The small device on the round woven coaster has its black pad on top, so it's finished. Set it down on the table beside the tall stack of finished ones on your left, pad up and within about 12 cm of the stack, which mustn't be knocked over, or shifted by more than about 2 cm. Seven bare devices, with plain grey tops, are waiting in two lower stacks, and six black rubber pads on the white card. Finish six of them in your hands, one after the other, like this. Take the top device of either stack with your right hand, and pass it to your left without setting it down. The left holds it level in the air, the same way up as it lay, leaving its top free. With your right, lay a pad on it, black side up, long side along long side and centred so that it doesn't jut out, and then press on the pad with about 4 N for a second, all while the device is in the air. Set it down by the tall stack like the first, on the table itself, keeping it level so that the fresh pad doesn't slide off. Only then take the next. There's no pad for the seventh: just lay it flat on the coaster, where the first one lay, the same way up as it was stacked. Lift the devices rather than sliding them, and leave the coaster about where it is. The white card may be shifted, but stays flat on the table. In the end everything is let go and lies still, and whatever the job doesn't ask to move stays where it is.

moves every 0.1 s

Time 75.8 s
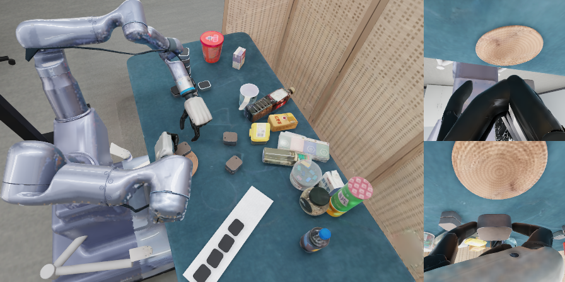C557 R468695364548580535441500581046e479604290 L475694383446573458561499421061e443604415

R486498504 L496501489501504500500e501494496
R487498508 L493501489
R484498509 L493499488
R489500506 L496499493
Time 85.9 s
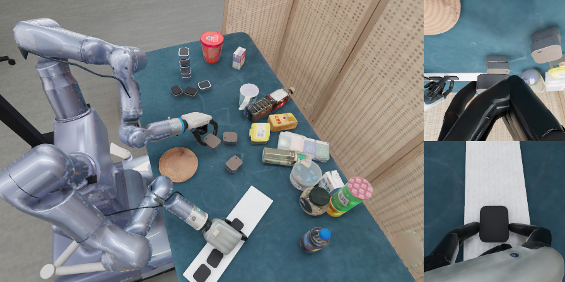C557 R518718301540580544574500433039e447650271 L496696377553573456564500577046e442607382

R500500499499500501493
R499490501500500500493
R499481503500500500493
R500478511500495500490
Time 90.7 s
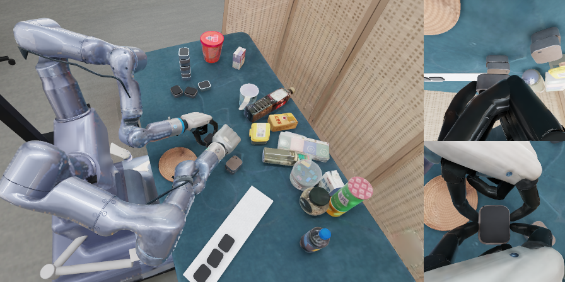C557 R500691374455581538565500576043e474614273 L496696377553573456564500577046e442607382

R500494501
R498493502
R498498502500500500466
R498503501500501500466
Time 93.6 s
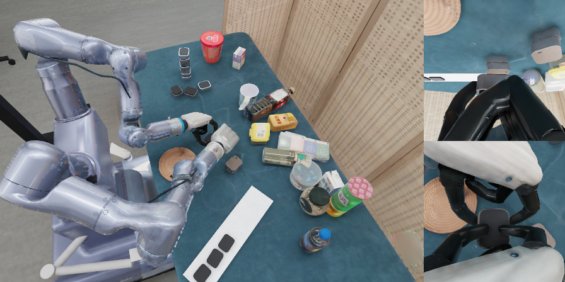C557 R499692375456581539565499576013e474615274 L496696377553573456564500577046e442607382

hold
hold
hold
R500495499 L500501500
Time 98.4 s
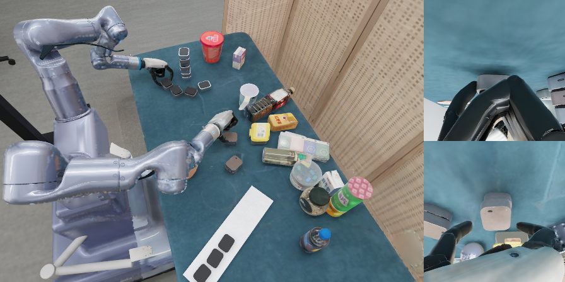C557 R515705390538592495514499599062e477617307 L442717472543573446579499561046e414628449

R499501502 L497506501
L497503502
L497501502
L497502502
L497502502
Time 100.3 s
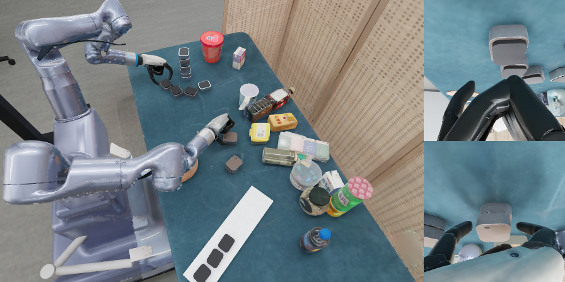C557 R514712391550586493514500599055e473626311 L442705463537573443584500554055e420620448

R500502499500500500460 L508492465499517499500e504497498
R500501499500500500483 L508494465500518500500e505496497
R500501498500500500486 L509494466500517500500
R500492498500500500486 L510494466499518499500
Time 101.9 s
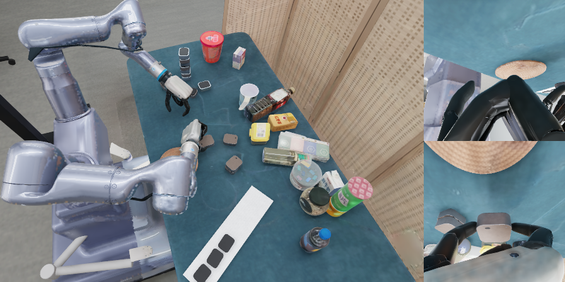C557 R488700376546587517464500593046e479608293 L463698410473573437591499459055e439610426

R474493486501485499490 L515496469500518501500e509489482
R474492487501487500490 L514497469501518500500e507490484
R474492487501489499490 L515496469500517500500
R474492488501494499490 L515495469500517500500
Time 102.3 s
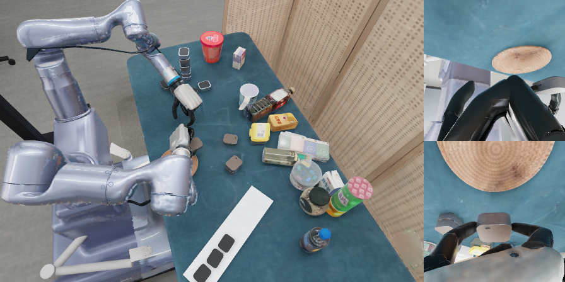C557 R477697371544586526449500586046e479604291 L469696398458573446579500438055e442607419

R473493488 L515496468501518500500
R473494490 L513496468501518500510
R474494492 L512497469500518500510
R484496496 L506499482500511500507
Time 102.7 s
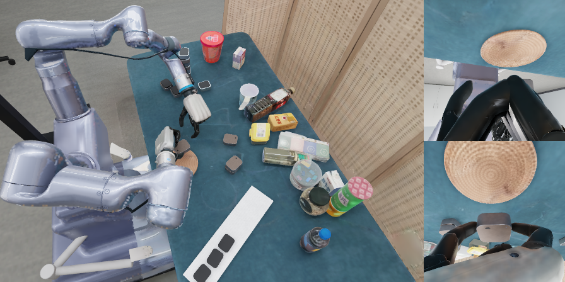C557 R467695367543586526448500585046e479604286 L475694386447573457562499422061e444607412

R487497500 L500500484501505499500
R487496503 L497500481501503500500
R484497503 L498498478500503500500
R491498504 L495499485
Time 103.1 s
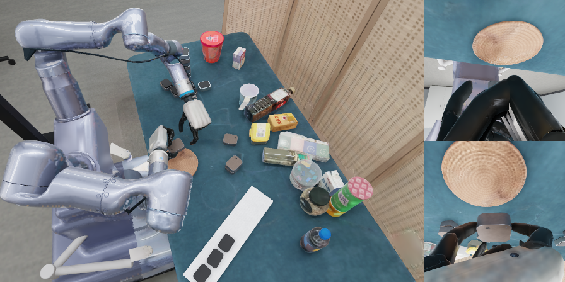C557 R462694368544586526448500586046e478605285 L474694379445574460559500419062e444606407

R496498506e501500506 L492500490
R499498506e501499507 L492500492
R498498506 L493499493
R498499504 L495499494
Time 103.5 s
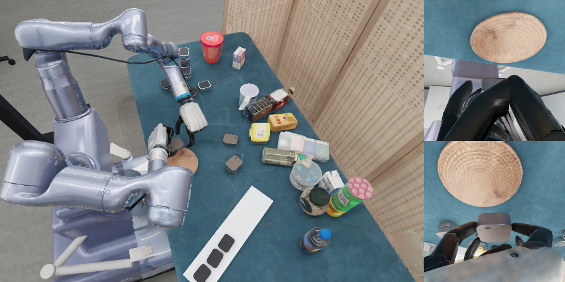C557 R461694369543586526449500586046e479605286 L471694377445574460559500419062e445605405

R500498504 L495500495
R502498505 L495500494
R505499505 L494499494
R504499503 L496499495e500496501
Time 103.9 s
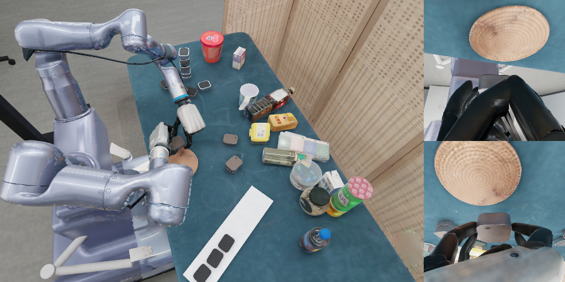C557 R462694371543587526449500586046e479605287 L468694375445574460559500419062e445604403

R501499502 L499499497e500497503
R500499502
R500499502
R500499502
R499499501
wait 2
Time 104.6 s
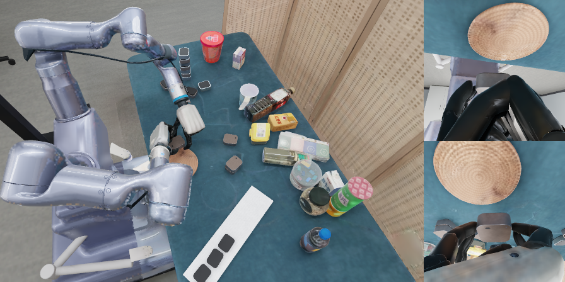C557 R463694371543586526449500586046e479605287 L468694375445574460559500419062e445603404

L500500500500500500460
L499500500500500500460
L500500500500500500484
L500499499499500500487
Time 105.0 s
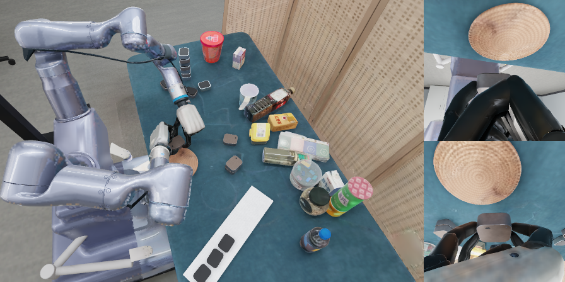C557 R463694371543586526449500586046e479605287 L468694375445573460559500419046e445603404

R500499500500500500521 L500499499499500500487
R499499500500500501521 L500500499500500500487
R493495494500501501512 L505500502
R489492487 L509500506
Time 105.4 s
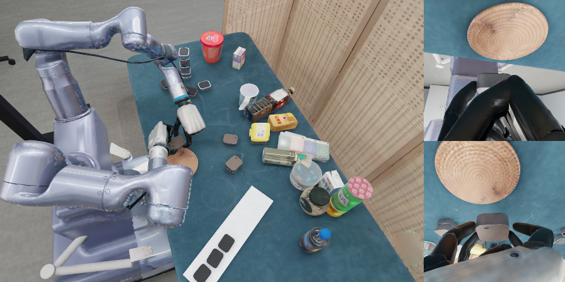C557 R461692370543586526449499586052e478604285 L469694375445573460558500419046e445604405

R493493480502505503500 L510501508
R505496476504510505500 L507502508501499500490
R511499475505514506500 L505501506500493500490
R512499477507516507500 L505501505500488501490
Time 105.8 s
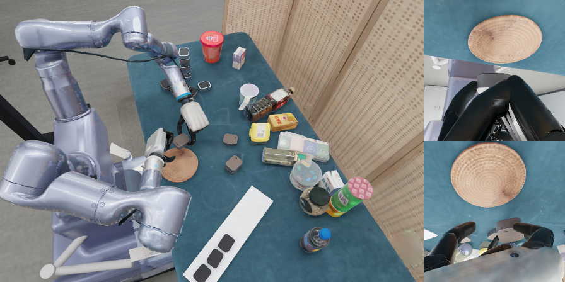C557 R462690361541587526462490592052e476607276 L472694377448573456564500423046e445604406

R513500477508517508500 L506501504500486501490
R513500478508517508500 L508500502501486500490
R513501478507517507500 L507500502501485500490
R513502479507517507500 L507499502500486500490
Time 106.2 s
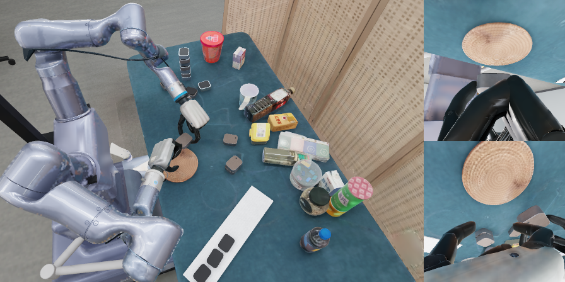C557 R467689354539588527484478596052e470613266 L475694378456573448576500436046e445601405

R513503478508517508500 L507500502500486500490
R513503478508516508500 L507500501500486499490
R513504478507516507500 L507500500500486500490
R513504479507516507500 L508500501500485500490
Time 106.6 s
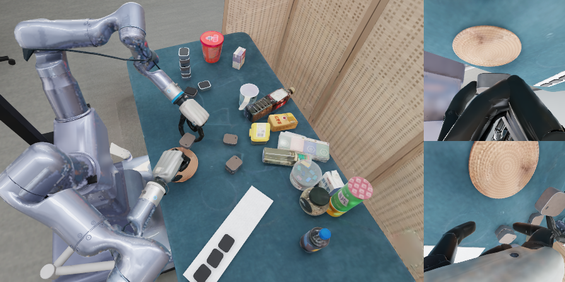C557 R473690344535589529512465593052e463620258 L477695379469573439589500455046e445599403

R513506479508517508500 L508500501500486500490e500494499
R513506479508517507500 L507500501500486500490e500494499
R513507479507517507500 L507500501500485500490
R513508479507517507500 L506500500500485500490
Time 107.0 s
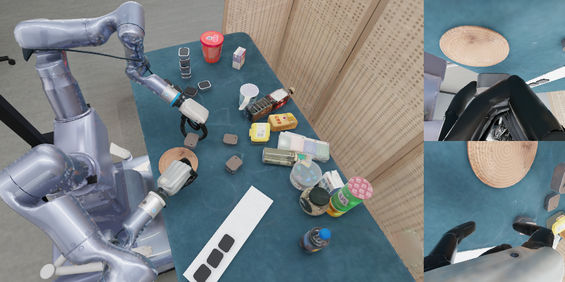C557 R478692336533589531538458582052e455627254 L480695379483573434597500474046e445598401

R513509479508517508500 L506501499500486500490
R513509479508517508500 L506501499500486501490
R513509479507516507500 L506500499500486501490
R512509479508516507500 L506501499500486500490
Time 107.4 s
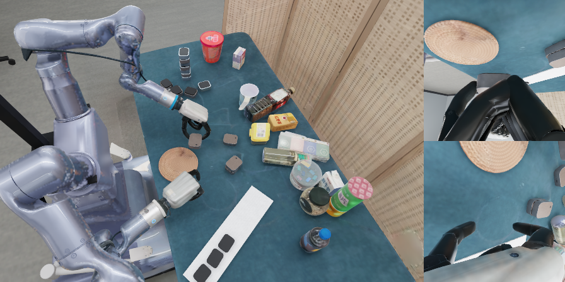C557 R483695328531589534560454566052e448632251 L483695379496573432600500494046e445597397

R513509479508517508500 L506501500500486500490
R513509480507517508500 L506501500500486500490
R512510480507517508500 L506501499500486500490
R511510480508517508500 L505501499500486501490
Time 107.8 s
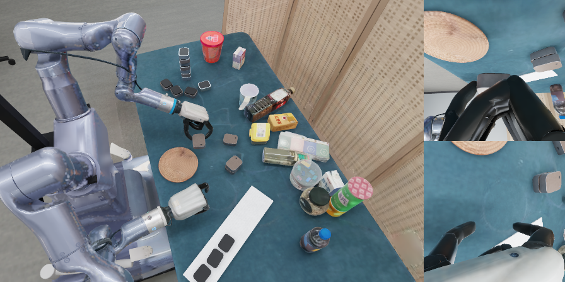C557 R488698320530588537578455544052e443636250 L486695379510573432599500514046e444597392

R512509479508517507500 L506501499500486501490e499499492
R513509479508517507500 L506501499500486500490e499500493
R512510479508516508500 L505501498500486500490
R512510480507516508500 L506500499500486500490
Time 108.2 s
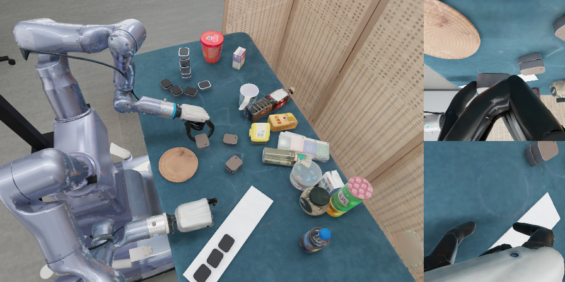C557 R494701312530586540590460519052e438639250 L488695378523573436594500534046e443597387

R511509480507516508500 L507500499500486500490
R511509481509517508500 L505502499500486500490
R511510480508517508500 L505501498500486500490
R511510481508516508500 L505501499500485501490
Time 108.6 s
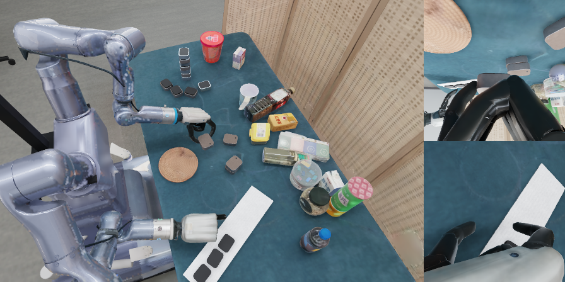C557 R499704304531585543595469492052e436640251 L491695378536574443585500552046e442598383

R511509481509516508500 L506500499499485500490
R511510481508517508500 L505502498499486500490e499508495
R511510481508517508500 L506501499500486500490e499509495
R511509482509516508500 L506500500500486500490
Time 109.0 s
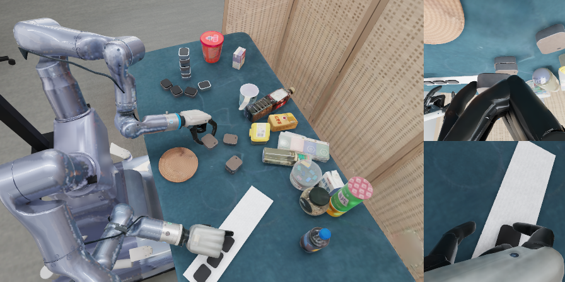C557 R504708296533583545592481467052e435642251 L494695378547573451573500569046e441600380

R506506490506509505500 L503500500500492500490
R505506492504508505500 L502501499500493500490
R506506491505509505500 L503501500500492500490
R507505491505509504500 L503500498500493500490
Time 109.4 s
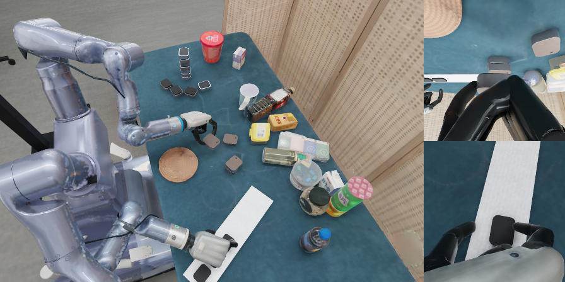C557 R506709291534582546589489455052e435642252 L495696377551573456565500576046e441602378

R504504494504506503500 L502500499500496500490
R503505496503505503500
R502506496503505503500
R503506497503505503500
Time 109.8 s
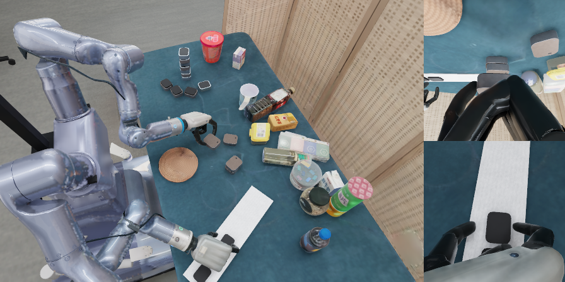C557 R508711289534581547585494447052e436642252 L495696377553573457562501578046e440603377

R503506497502505502500
R502506497502505502500
R501506497502504503500
R501504498
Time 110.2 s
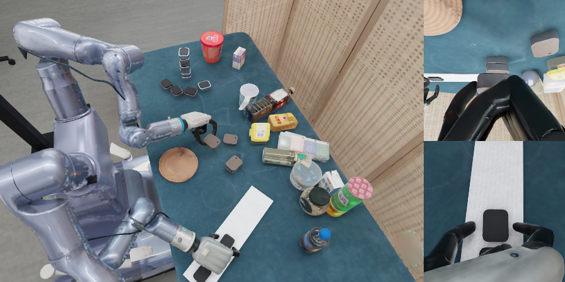C557 R509713288535581547581499441052e436643254 L495696377553573457562500578046e440603377

R501502499
hold
hold
hold
R500504500
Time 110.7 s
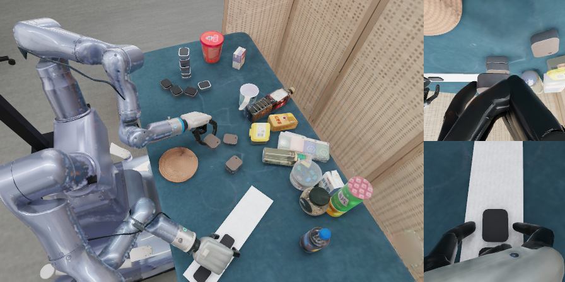C557 R509714287535581547581499441052e436643254 L495696377553573457563500578046e440603377

R500506500
R500508501501500500500
R500506502
R499503502
